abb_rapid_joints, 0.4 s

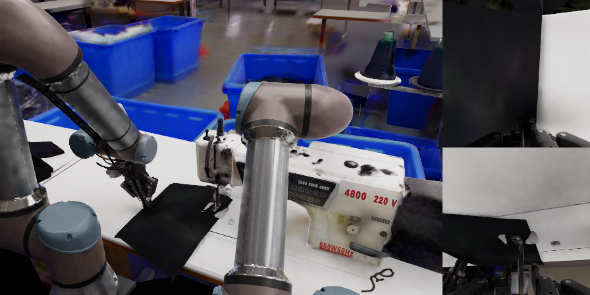R joints 106 -35 53 -53 -63 -162, 492 126 76, -83 24 -50, -28 -96 0, 27. L joints 92 -87 142 -144 -107 1, 342 340 24, 0 -30 -95, -3 95 -30, 9. Camera -413 -256 713, 81 37 -47, 41 -91 0
T_ROB_R: MoveAbsJ [105.8,-34.6,53.2,-53.4,-63.5,-161.6], vmax, fine, tool0;
T_ROB_R: g_MoveTo 26.7;
T_ROB_L: MoveAbsJ [91.8,-87.2,142.1,-144.2,-107.0,0.6], vmax, fine, tool0;
T_ROB_L: g_MoveTo 9.1;

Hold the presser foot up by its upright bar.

T_ROB_R: MoveAbsJ [105.6,-35.0,52.5,-53.4,-63.8,-161.3], vmax, fine, tool0;
T_ROB_L: MoveAbsJ [91.7,-86.4,141.5,-144.3,-107.0,0.4], vmax, fine, tool0;
T_ROB_L: g_MoveTo 0.1;
